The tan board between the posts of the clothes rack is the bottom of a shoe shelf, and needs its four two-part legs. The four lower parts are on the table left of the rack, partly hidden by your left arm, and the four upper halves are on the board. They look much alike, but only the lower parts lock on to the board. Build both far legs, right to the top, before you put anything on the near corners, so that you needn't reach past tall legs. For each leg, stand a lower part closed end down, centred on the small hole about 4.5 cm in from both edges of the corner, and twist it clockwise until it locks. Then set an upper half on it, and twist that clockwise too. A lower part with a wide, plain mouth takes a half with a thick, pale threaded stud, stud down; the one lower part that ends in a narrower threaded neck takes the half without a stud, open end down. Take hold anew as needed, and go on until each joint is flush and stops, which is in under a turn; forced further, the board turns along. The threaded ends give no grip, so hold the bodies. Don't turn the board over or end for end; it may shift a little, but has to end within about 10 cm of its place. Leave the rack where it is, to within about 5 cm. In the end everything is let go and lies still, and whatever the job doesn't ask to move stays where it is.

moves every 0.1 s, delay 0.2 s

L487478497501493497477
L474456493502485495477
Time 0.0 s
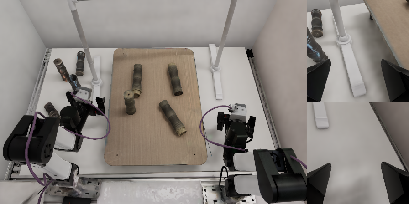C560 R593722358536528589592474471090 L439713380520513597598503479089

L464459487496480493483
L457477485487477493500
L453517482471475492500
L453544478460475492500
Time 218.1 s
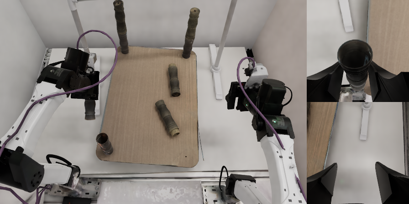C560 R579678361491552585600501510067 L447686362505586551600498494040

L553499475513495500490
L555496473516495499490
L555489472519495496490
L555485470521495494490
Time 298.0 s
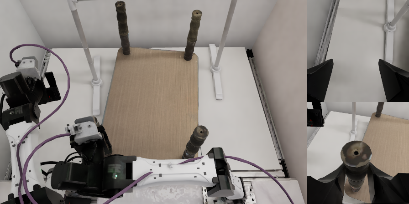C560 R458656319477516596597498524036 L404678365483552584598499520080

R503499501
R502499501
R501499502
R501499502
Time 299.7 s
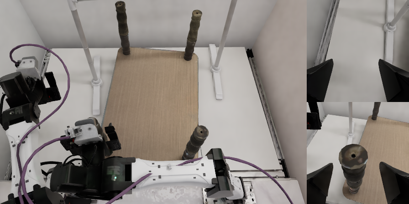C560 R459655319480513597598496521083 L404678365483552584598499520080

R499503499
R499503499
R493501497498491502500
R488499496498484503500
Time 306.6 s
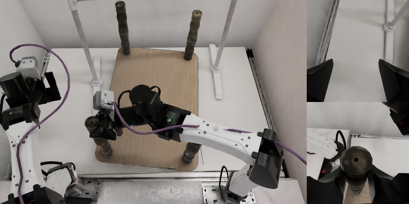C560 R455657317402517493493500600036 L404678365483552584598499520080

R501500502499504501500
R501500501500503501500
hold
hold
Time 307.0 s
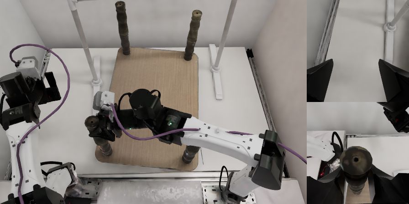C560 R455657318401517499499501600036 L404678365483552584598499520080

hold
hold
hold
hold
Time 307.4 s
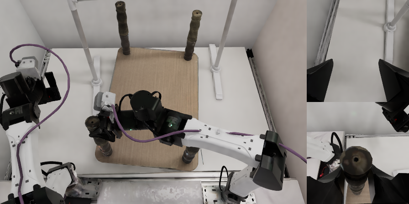C560 R455657317401516501501501600036 L404678365483552584598499520080

R502501511501516500500
R505501521501533500500
R507501522501542499500
R509502523501545499500
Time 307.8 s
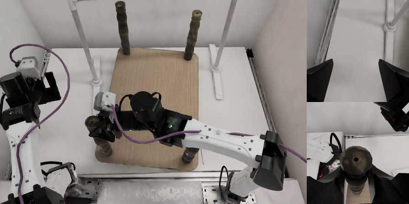C560 R455657318401516506506501600036 L404678365483552584598499520080

R511501523500544499500
R514502521500544500500
R508500514500538500500
R501498508500533500500
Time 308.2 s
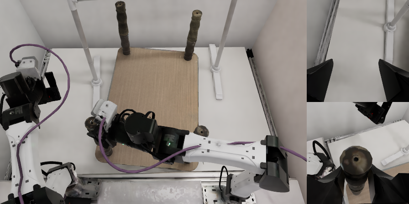C560 R456657319410516540540499592036 L404678365483552584598499520080

R498498509500524499500
R499498509499516499500
R501498508498510500500
R501498507499508501500
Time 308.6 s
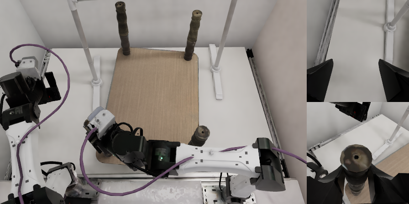C560 R456657319422515561562497579036 L404678365483552584598499520080

R500498507499507500500
R500498507499506500500
R499498506500505500500
R500498505500504500500
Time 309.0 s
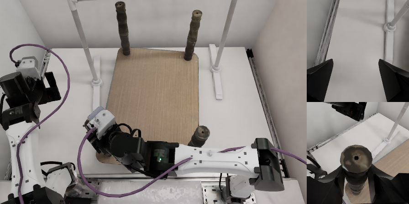C560 R456657319425516564565498576036 L404678365483552584598499520080

R500498504
R501498503
R500498501
R500498501
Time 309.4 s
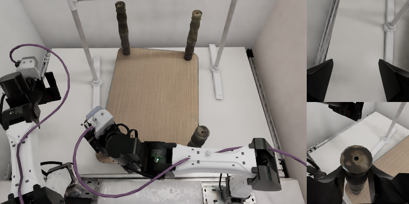C560 R456657320427517567567498574036 L404678365483552584598499520080

R500498500
R500498500
hold
R500498500
R499498500
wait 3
R499498500500499501540
R500498500500499501540
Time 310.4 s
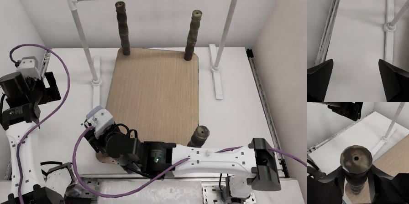C560 R456657320428517567568498574036 L404678365483552584598499520080

R499499499500498501536
R498500497500497500507
R498501497500497500500
R498502496500497499500
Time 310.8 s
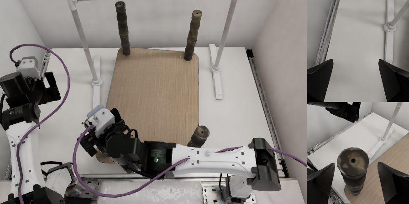C560 R457656321429515569569499572078 L404678365483552584598499520080

R498502497500497499500
R499502497500497499500
R522481486500499503500
R546459475500502508500
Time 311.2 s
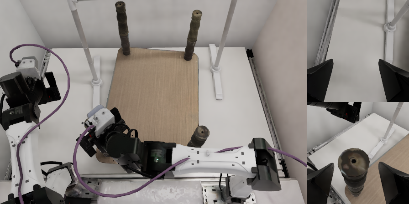C560 R456656320428515568569499573079 L404678365483552584598499520080

R552457465500502506500
R548464461500502502500
R530486469499502495500
R516510478499502488500
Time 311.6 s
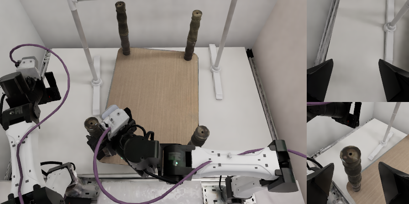C560 R466643314426508567567504574079 L404678365483552584598499520080

R507518485499502486500
R505517488499501489500
R503514492499502492500
R501512495499502494500
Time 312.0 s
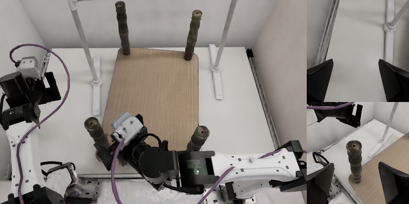C560 R472639307426510566567501575079 L404678365483552584598499520080

R501511497499502496500
R500508496499502497500
R499508496499502497500
R499508496498502497500
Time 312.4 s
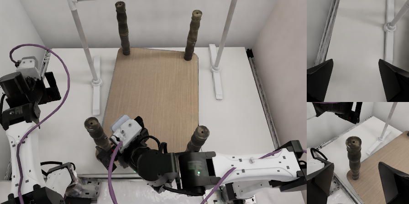C560 R473640306426513566567499575079 L404678365483552584598499520080

R499507497
R500505499
R501503500
hold
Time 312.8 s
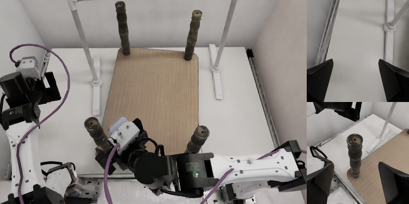C560 R472642305427515567567498574079 L404678365483552584598499520080

hold
R499498500
R499498500
hold
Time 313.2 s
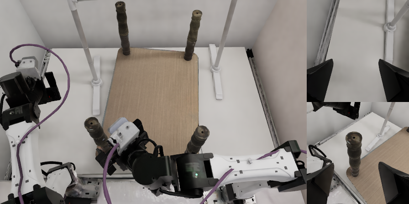C560 R473642305428516567568498573079 L404678365483552584598499520080

hold
hold
hold
hold
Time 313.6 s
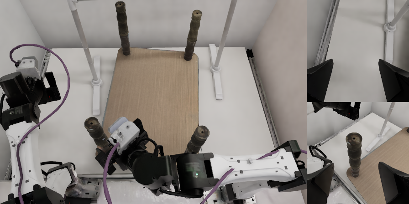C560 R473642305428516567568498573079 L404678365483552584598499520080

hold
hold
hold
hold
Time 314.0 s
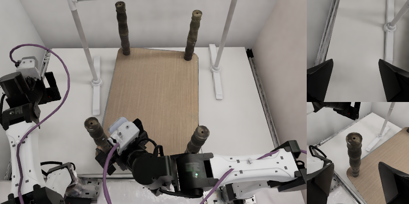C560 R473642305428516567568498573079 L404678365483552584598499520080

hold
hold
hold
hold
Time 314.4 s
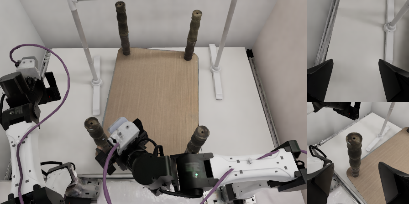C560 R473642305428516567568498573079 L404678365483552584598499520080

hold
hold
hold
hold
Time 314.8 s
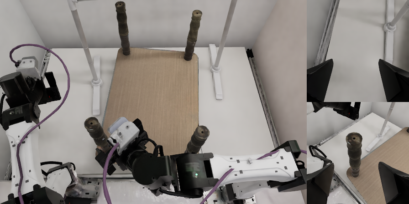C560 R473642305428516567568498573079 L404678365483552584598499520080

done
